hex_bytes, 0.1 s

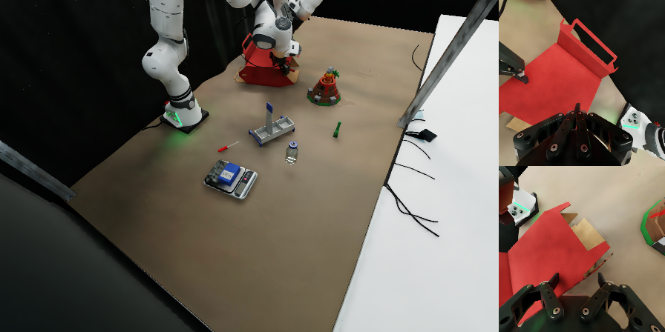R 136 661 1204, 5 87 49, 58 38 -72, 86. L 153 567 1368, -52 81 28, -21 -44 87, 0. Camera 771, -5 80 60, 100 6 0

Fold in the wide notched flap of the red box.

8008008008008008000C97667DF7C38367F88D3FF5
